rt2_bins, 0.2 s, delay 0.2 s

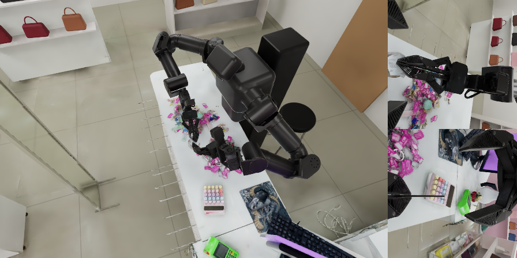R 272 105 169, 13 88 -46, 99 -13 5, 2. L 262 150 246, 15 -86 -49, -99 -17 -1, 102. Camera 543 694 1226, -23 -51 -83, -91 41 0

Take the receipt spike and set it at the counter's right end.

0 127 118 129 129 132 125 255 128 128 128 128 128 128 1
